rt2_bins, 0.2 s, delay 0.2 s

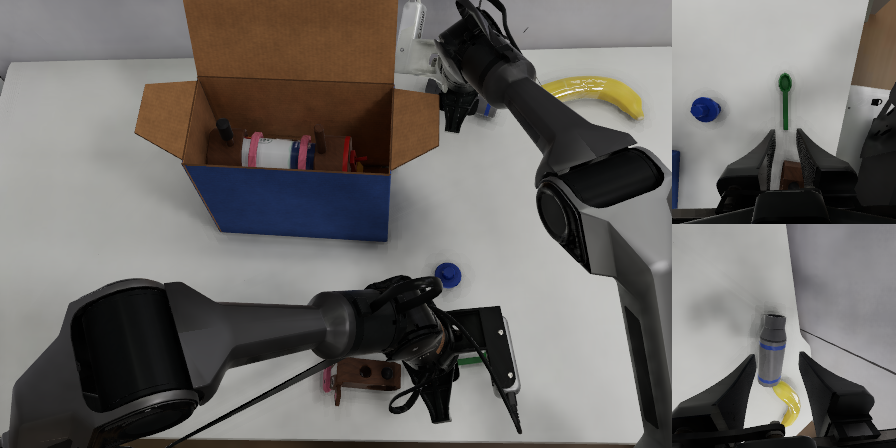R 551 -154 63, 42 -9 -90, 88 -20 43, 54. L 153 -105 45, 3 -25 -97, -99 -14 1, 27. Camera -11 -21 851, 40 5 -92, 1 -100 -5

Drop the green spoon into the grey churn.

0 130 128 123 128 128 128 116 128 127 123 128 128 128 185
